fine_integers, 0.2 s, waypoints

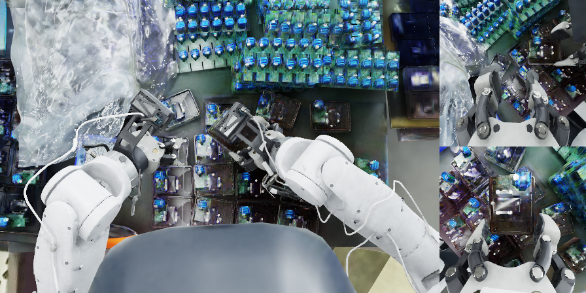R 366 -81 117, 41 44 -80, 74 -68 0, 78. L 381 63 205, 59 -53 -61, -67 -74 0, 40. Camera 189 -17 1010, 18 -1 -98, -7 -100 0
36579,-8122,11743,-25275,-11108,-8421,7812,38148,6261,20469,23976,-9226,11738,3985

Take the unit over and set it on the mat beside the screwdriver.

36911,-5642,12048,-25218,-11106,-8466,3814,38314,4330,20594,23763,-9533,11642,3822
